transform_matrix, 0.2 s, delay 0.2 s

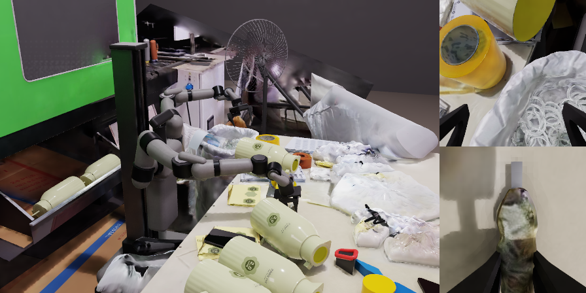R 664 -162 22, 25 15 -96, 96 8 26, 27. L 301 439 173, 43 -55 -71, -89 -37 -25, 90. Base. Camera 849 -1655 830, -29 89 -34, 95 31 0
right matrix: -0.117 0.961 0.250 0.664 0.986 0.082 0.146 -0.162 0.120 0.264 -0.957 0.022; gripper: 0.027
left matrix: 0.130 -0.895 0.427 0.301 -0.744 -0.373 -0.554 0.439 0.655 -0.246 -0.714 0.173; gripper: 0.090
base: 0.000 0.000 0.000

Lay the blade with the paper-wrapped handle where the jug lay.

right matrix: -0.116 0.961 0.250 0.665 0.986 0.082 0.146 -0.162 0.120 0.263 -0.957 0.022; gripper: 0.065
left matrix: 0.131 -0.894 0.429 0.301 -0.744 -0.375 -0.553 0.440 0.655 -0.247 -0.714 0.172; gripper: 0.089
